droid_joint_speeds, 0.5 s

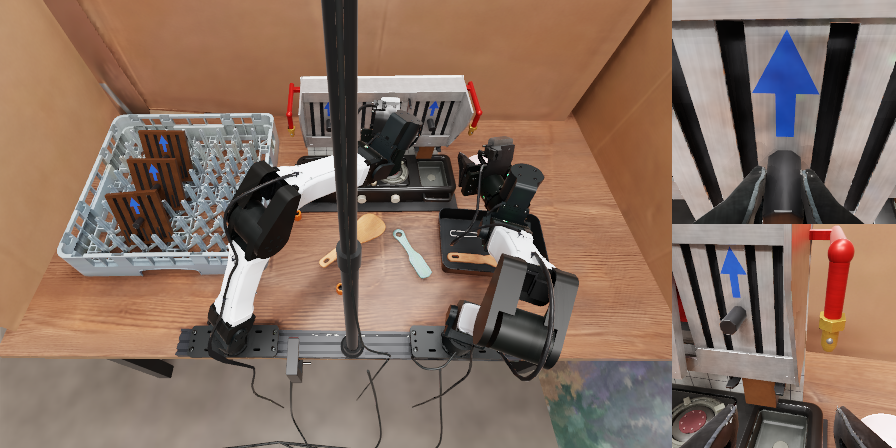R joints -19 69 28 29 -30 -5, 373 -291 242, 97 19 -16, 19 -98 -1, 42. L joints -48 118 96 -9 -43 -22, 467 -87 234, 92 -1 -40, -2 -100 -1, 16. Camera -196 12 880, 52 1 -86, 1 -100 -1

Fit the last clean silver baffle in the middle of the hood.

[0.00, 0.00, 0.00, 0.00, 0.00, 0.00, 0.52, 0.00, -0.02, 0.00, 0.01, -0.01, -0.01, 1.00]
